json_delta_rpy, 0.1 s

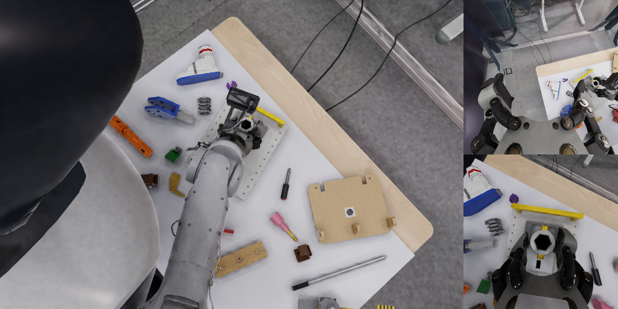R 403 59 67, 64 32 -70, 46 -89 1, 54. L 456 347 331, 78 -20 -59, -25 -97 0, 121. Camera 142 -192 1115, 17 20 -96, 76 -65 0

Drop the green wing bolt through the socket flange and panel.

{"right": {"position": {"x": -0.6, "y": -0.3, "z": 0.1}}, "left": {"grip": 0.99}}
